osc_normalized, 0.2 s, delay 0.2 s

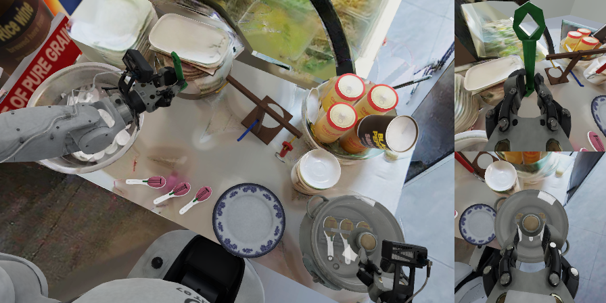R 359 -298 218, 67 24 -71, 34 -94 0, 48. L 501 304 247, 91 -37 -17, -38 -92 0, 15. Camera 240 13 891, 23 13 -96, 49 -87 0

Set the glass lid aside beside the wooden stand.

[0.042, 0.011, -0.073, 0.000, 0.000, 0.000, -0.20, 0.001, 0.000, -0.002, 0.000, 0.000, 0.000, 1.00]
